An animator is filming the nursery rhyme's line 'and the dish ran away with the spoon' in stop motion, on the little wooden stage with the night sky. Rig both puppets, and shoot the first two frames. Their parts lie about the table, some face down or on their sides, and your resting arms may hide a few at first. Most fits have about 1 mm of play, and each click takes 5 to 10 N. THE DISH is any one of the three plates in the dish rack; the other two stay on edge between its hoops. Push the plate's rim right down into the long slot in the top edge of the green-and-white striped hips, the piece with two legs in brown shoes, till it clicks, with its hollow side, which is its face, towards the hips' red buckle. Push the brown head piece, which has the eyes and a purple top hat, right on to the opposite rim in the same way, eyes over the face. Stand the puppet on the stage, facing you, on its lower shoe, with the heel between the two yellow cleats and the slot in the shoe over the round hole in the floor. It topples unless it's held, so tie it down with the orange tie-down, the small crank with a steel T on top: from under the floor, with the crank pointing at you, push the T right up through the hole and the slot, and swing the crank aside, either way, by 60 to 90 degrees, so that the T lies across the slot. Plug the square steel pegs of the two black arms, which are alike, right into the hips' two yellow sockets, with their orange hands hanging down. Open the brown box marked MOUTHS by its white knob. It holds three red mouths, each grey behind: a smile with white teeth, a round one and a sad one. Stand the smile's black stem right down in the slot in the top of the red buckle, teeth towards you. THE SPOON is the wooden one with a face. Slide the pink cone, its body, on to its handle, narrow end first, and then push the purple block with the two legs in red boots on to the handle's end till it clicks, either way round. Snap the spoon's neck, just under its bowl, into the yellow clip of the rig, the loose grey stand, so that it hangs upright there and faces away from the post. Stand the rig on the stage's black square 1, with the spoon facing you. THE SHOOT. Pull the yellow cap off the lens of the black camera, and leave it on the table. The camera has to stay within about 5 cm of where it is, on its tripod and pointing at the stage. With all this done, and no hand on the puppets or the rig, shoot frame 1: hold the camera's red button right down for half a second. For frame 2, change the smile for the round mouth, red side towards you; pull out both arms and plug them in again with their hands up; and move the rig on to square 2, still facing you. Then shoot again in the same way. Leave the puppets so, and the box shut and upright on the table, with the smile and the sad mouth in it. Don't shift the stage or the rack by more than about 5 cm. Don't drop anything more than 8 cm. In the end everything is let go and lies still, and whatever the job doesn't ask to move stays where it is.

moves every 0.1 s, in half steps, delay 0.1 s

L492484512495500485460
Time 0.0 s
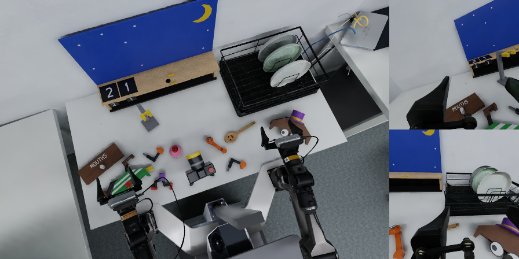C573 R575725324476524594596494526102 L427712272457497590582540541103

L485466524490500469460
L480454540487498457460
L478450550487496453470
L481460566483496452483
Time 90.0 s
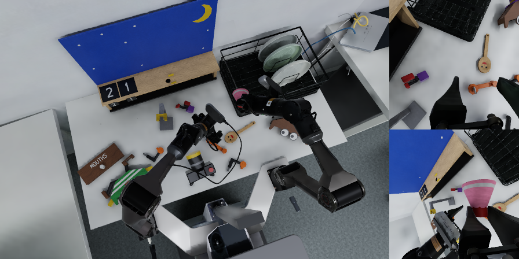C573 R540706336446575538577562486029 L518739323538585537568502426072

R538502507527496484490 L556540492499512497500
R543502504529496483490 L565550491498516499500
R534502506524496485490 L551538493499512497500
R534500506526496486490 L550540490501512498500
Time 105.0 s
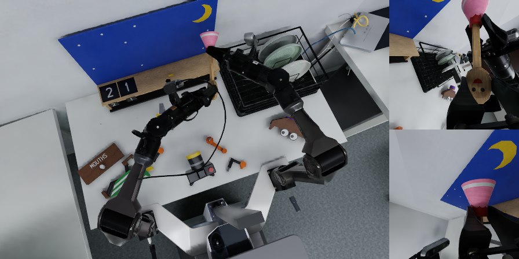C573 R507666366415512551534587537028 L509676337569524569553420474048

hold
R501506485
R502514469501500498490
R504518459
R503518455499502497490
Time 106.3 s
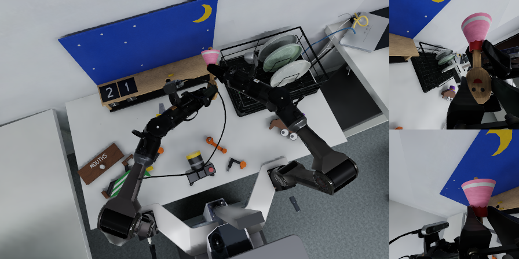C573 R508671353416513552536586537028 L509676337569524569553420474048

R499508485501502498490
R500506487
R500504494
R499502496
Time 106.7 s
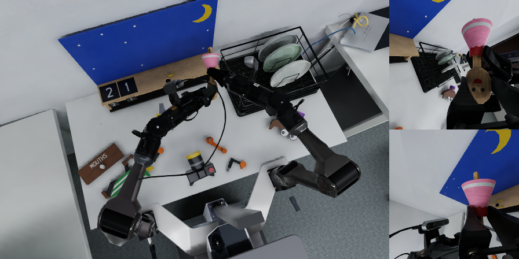C573 R508672351416513553536586536028 L509676337569524569553420474048

hold
hold
hold
hold
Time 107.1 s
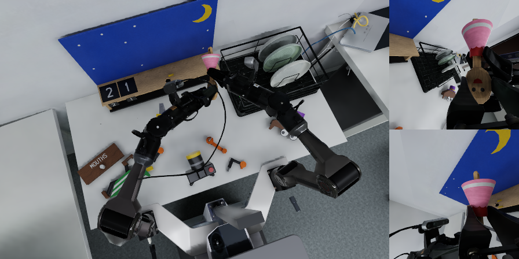C573 R508672350416513553536586536028 L509676337569524569553420474048

R500500500500498500515
R500498500500500500515
R522496486500500500512
R545492473
R570494482508502490500
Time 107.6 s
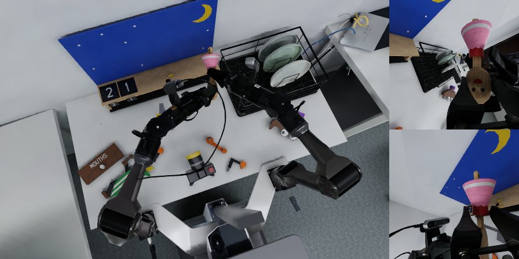C573 R511671349416512553536586536041 L509676337569524569553419474048

R582500495513502481500
R558504503510500482500
R546522514511498474500
R543534523512498466500
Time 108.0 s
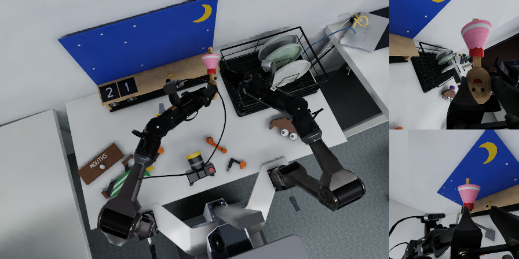C573 R522670348418515555543580541041 L509676337569524569553419474048

R540550531515494457500
R532562535515490452500
R520576534510486453500
R512582534506484451500
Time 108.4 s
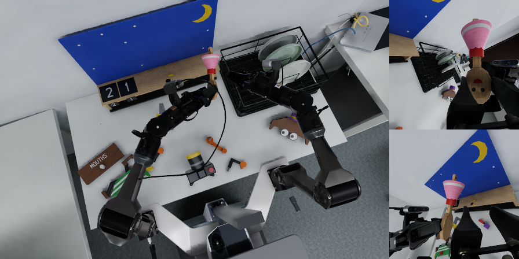C573 R528680352421532553559564550041 L509676337569524569553419474048

R502586530506480453500
R496590528506478453500
R490592524504474457500
R483592519504472459500
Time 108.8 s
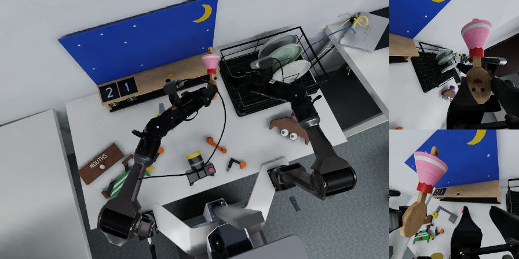C573 R528692356426548547567548557041 L509676337569524569553419474048

R483564513502478471500
R480562510503478473500
R475566510504474472500
R478556509503478478500
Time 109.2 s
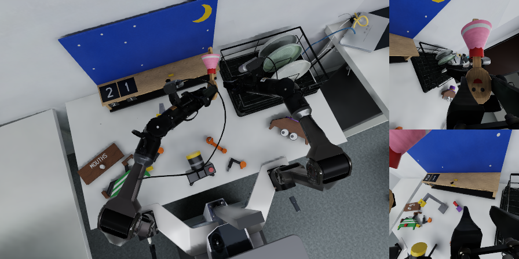C573 R526704357430560538566536566041 L509676337569524569553419474048

R474564508504476476500
R468568506505474474500
R472558507503478478500
R468562506503478478500
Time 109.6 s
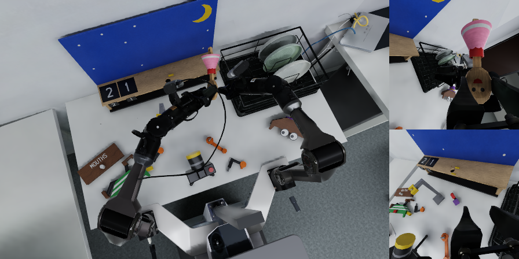C573 R522715357434569529560526575041 L509676337569524569553419474048

R463566508505476479500
R467560510507478481500
R464564506507476481500
R458566504509474480500
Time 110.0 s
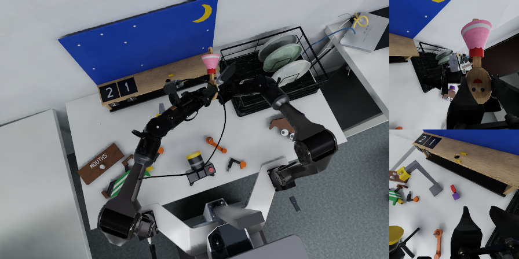C573 R516726356439576520551518584041 L509676337569524569553419474048

R458560504508476482500
R455564501508474482500
R451566500508474484500
R451566500508474484500
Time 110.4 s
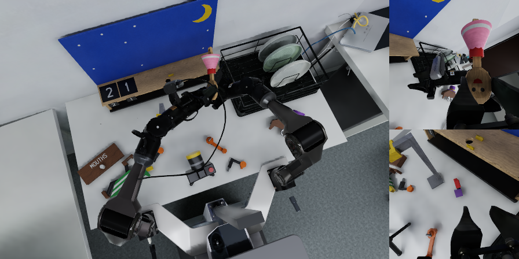C573 R510735355444581515540511591041 L509676337569524569553419474048

R450566497509474486500
R453560496508478488500
R458552498508480490500
R464542500507484492500
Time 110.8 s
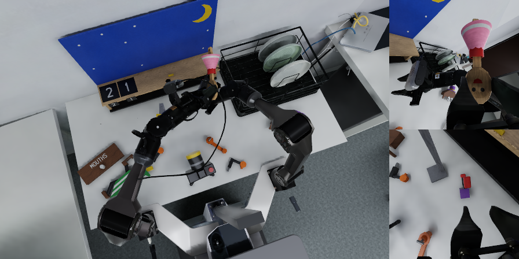C573 R502747353449586509526505596041 L509676337569524569553419474048

R471534503506488494500
R475528504506490496500
R480522503505492498500
R482520504503494499500
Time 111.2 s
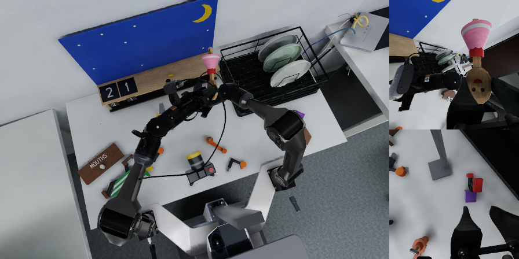C573 R498751352451587508520502598041 L509676337569524569553419474048

R483518505503496499500
R483516505503496499500
R484516503503496499500
R486516504503496499500
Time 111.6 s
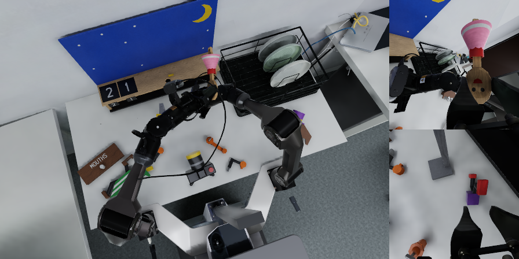C573 R496754351452587507518502598041 L509676337569524569553419474048

R490512505
R494508506
R495504507
R495502509
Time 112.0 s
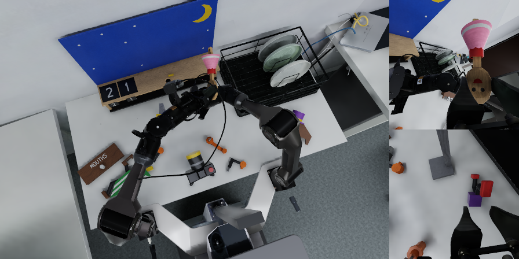C573 R495755351452587507516501599041 L509676337569524569553419474048

R497502508
R499502504
hold
hold
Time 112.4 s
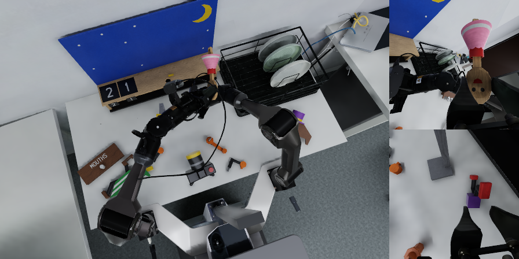C573 R495755352452587507516501599041 L509676337569524569553419474048

hold
R489518502502500501511
R479530505503500499511
R477536505502500501506
R478532503
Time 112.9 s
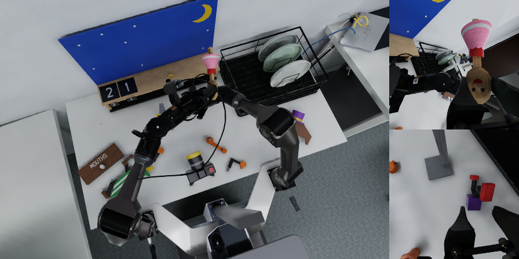C573 R493759353452588508516499599051 L509676337569524569553419474048

R482524502
R482518502
R486514504
R489508500
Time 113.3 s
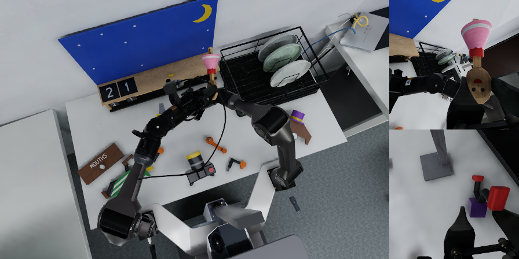C573 R491764353452588509515499599051 L509676337569524569553419474048

R489508500
R489510500
R487512500
R490512499
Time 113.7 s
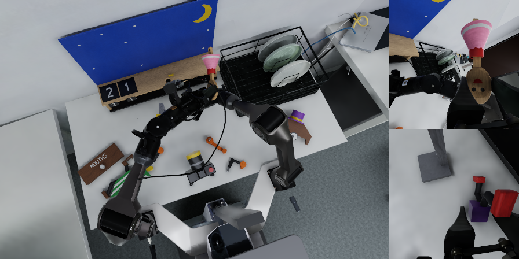C573 R490766353452588509515499599051 L509676337569524569553419474048

R492506499
R496500499
R496498499
hold
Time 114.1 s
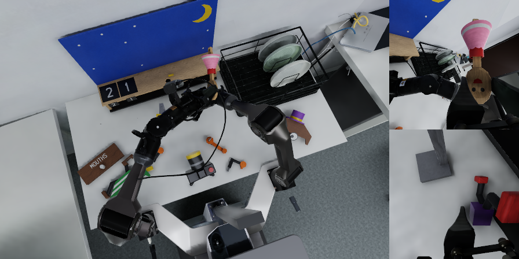C573 R489767353452588509515499599051 L509676337569524569553419474048

R496498499
hold
hold
hold
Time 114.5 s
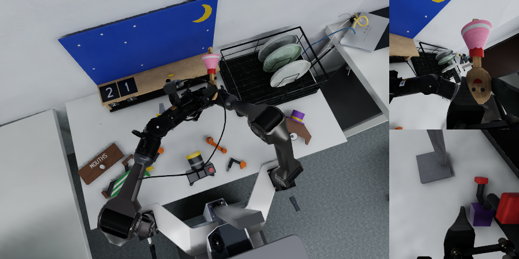C573 R489767353452587508516499599051 L509676337569524569553419474048

R500498500500500500460
R500498500500500500460
R500498500500500500462
R500500500500500500473
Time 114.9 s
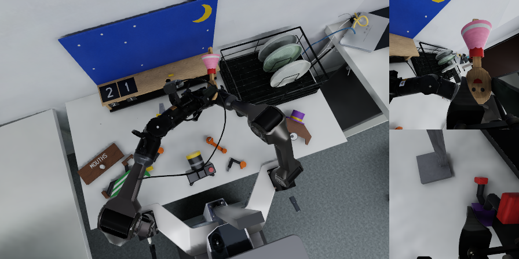C573 R489767353452587508516499599028 L509676337569524569553419474048

R500500500500500500473
R500500500500500500473
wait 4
R502472501
R503446499
R520428503495506502490
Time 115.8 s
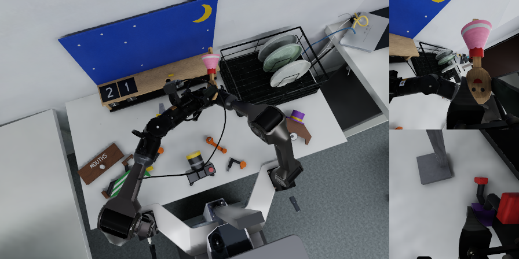C573 R488765353452587509516499599028 L509676337569524569553420474048

R535416508492512506490
R536434506490512503490
R550440513487520506490
R560442510482524509490
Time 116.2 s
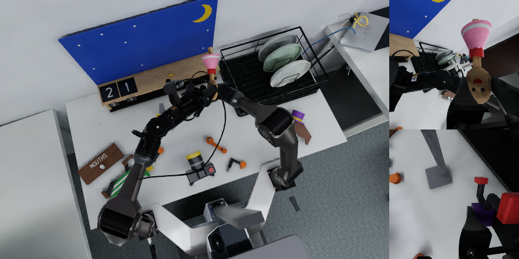C573 R492753354450586508522504598028 L509676337569524569553420474048

R560446510484524509490
R562444505479528512490
R563442501476532515490
R547458498481526512490
